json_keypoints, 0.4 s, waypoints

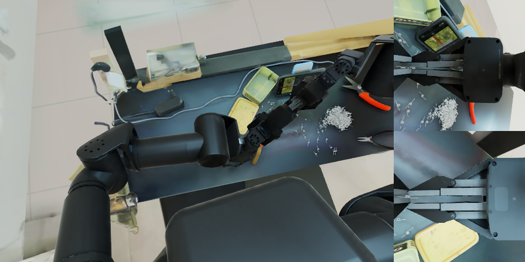R 286 -299 75, -21 46 -86, 91 42 0, 4. L 276 -266 86, 37 -78 -50, -90 -43 0, 9. Camera 152 32 748, 21 -5 -98, -24 -97 0
{"right": {"points": [312.0, -353.7, 178.5, 275.7, -303.8, 74.9, 297.1, -293.9, 74.9]}, "left": {"points": [230.9, -172.8, 145.9, 262.5, -272.7, 85.6, 288.8, -260.2, 85.7]}}

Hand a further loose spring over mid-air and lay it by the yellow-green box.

{"right": {"points": [312.1, -353.7, 178.7, 277.5, -302.9, 75.1, 295.6, -294.5, 75.1]}, "left": {"points": [230.9, -177.3, 143.2, 266.5, -275.6, 83.4, 284.5, -267.0, 83.3]}}
